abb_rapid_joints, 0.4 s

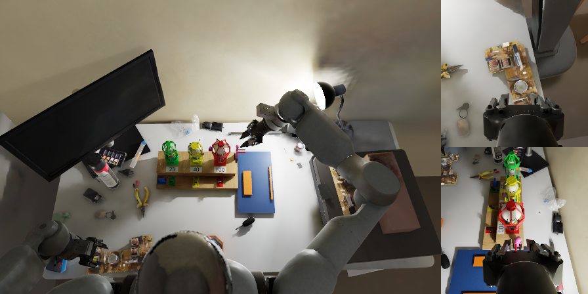R joints 16 45 -63 74 33 -20 -67, 554 -159 188, 1 51 -86, 100 -3 0, 33. L joints -25 25 99 -127 8 4 60, 159 350 70, -2 -25 -97, -98 18 -3, 48. Camera -20 -39 1305, 44 -3 -90, -2 -100 2
T_ROB_R: MoveAbsJ [15.9,45.4,-62.8,73.5,32.7,-19.5,-66.6], vmax, fine, tool0;
T_ROB_R: g_MoveTo 33.1;
T_ROB_L: MoveAbsJ [-25.2,24.8,99.3,-127.5,7.9,3.9,59.6], vmax, fine, tool0;
T_ROB_L: g_MoveTo 47.5;

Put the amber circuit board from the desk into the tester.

T_ROB_R: g_MoveTo 34.6;
T_ROB_L: MoveAbsJ [-25.1,20.3,105.9,-127.0,9.4,7.6,53.7], vmax, fine, tool0;
